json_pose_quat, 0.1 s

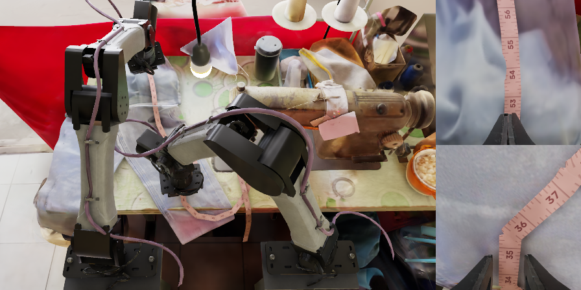R 186 78 22, -1 4 -100, 17 -99 -4, 21. L 562 195 91, 40 14 -91, 33 -94 0, 0. Camera -116 -2 835, 48 -2 -88, -2 -100 1
{"right": {"position": [0.186, 0.078, 0.022], "rotation": [0.020, -0.996, -0.084, 0.001], "gripper": 0.021}, "left": {"position": [0.562, 0.195, 0.091], "rotation": [0.037, -0.962, -0.165, -0.215], "gripper": 0.000}}

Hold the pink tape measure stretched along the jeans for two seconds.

{"right": {"position": [0.184, 0.074, 0.002], "rotation": [0.012, -0.996, -0.084, 0.010], "gripper": 0.022}, "left": {"rotation": [0.036, -0.962, -0.165, -0.215]}}
